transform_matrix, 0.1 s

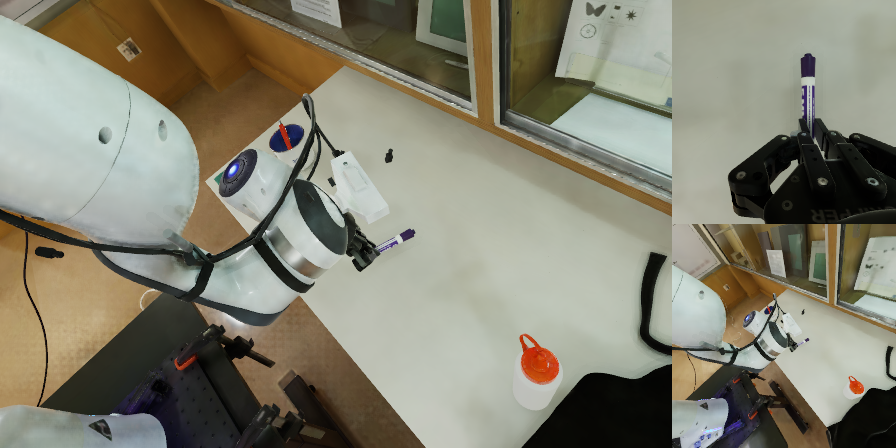R 526 -17 77, 29 -4 -96, -32 -94 -6, 14. Camera 386 -393 700, 17 60 -78, 70 -63 -33
matrix: 0.900 -0.323 0.293 0.526 -0.326 -0.945 -0.040 -0.017 0.289 -0.060 -0.955 0.077; gripper: 0.014

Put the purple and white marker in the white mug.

matrix: 0.863 -0.437 0.252 0.527 -0.456 -0.890 0.021 0.015 0.215 -0.133 -0.967 0.113; gripper: 0.000
